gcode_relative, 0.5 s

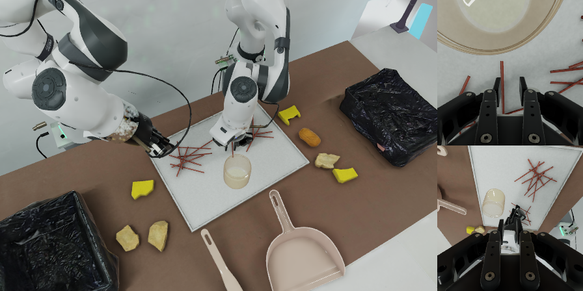R 485 -165 297, -2 46 -89, -99 -16 -6, 22. L 436 57 43, -12 -1 -99, -44 -90 6, 28. Camera 906 -237 961, -46 24 -85, 46 89 0

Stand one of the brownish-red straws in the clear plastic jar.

T1 G91 G1 X0.1 Y0.3 Z-0.4 A-0.1 B0.1 C0.1 S21.7
T2 G91 G1 X0.1 Y-0.2 Z0.3 A0.1 B-0.1 C0.1 S27.0
